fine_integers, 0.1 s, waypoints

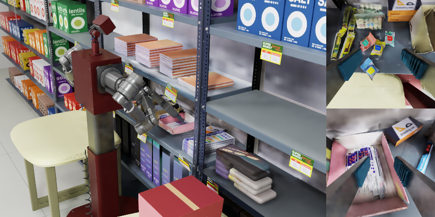R 478 -115 90, 69 -13 -72, -22 -97 -3, 45. L 367 400 142, 56 1 -83, 5 -100 2, 74. Camera -848 -1966 1091, 50 78 -38, 84 -54 0
47775,-11474,8996,28405,-3397,11619,4542,36728,40015,14227,29996,812,9199,7400

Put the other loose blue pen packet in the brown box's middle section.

47000,-12650,10462,27643,-5191,12253,4502,36694,39991,14176,29990,787,9214,7400
